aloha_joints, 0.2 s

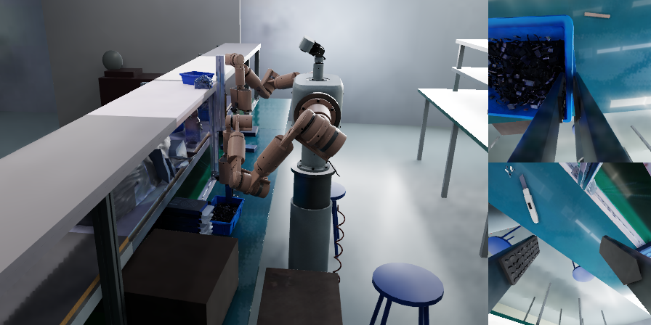R joints -23 44 60 -104 85 136 9, 359 -430 268, -5 1 -100, 63 -77 -4, 82. L joints -125 -108 158 -97 -30 123 -77, 342 73 90, 0 0 -100, -12 -99 0, 8. Camera 41 1769 873, 13 -93 -34, -99 -14 0
[-2.175, -1.888, 2.750, -1.685, -0.527, 2.143, -1.339, 0.10, -0.406, 0.772, 1.051, -1.815, 1.479, 2.376, 0.159, 1.00]

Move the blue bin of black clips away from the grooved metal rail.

[-2.146, -1.850, 2.761, -1.768, -0.527, 2.176, -1.343, 0.00, -0.406, 0.772, 1.051, -1.815, 1.479, 2.376, 0.159, 1.00]
